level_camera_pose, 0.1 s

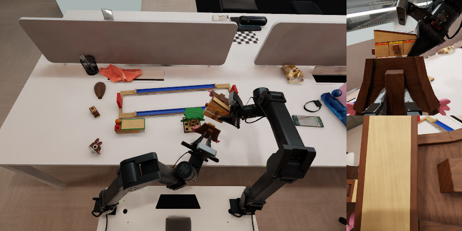R 231 700 439, -85 51 13, 31 27 91, 31. L 160 719 348, 43 -23 88, 89 25 -37, 22. Camera 915, 2 85 53, 100 -2 0
R558675360415551513531527591031 L540680337543477588589525463022

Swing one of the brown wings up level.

R558675360415551513531527591000 L540677337542475587590524464000
